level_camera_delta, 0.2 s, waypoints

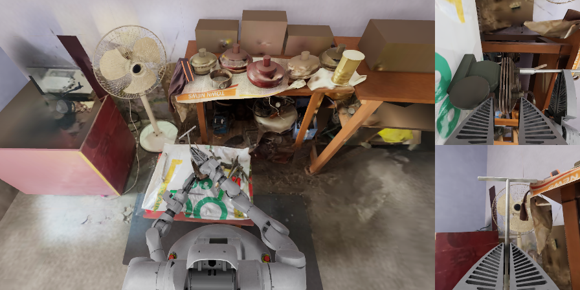R -178 1009 777, -69 -23 68, 70 1 71, 7. L -181 1160 680, 46 -1 89, 0 -100 0, 46. Camera 1290, -2 78 63, 100 3 0

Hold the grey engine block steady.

R500502500499500499493 L500500500500500500499
